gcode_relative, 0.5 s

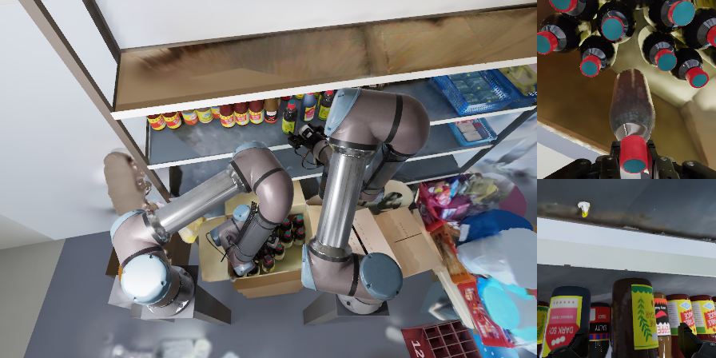R 610 -145 76, 84 39 -37, -42 91 0, 87. L 191 -10 -337, -38 -32 -87, 64 -77 1, 28. Camera -144 -10 980, 50 -1 -87, -1 -100 0

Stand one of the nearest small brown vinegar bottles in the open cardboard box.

T1 G91 G1 X44.1 Y21.7 Z-0.4 A0.0 B0.0 C0.0 S87.2
T2 G91 G1 X0.3 Y0.1 Z-73.0 A0.0 B0.0 C0.0 S0.0
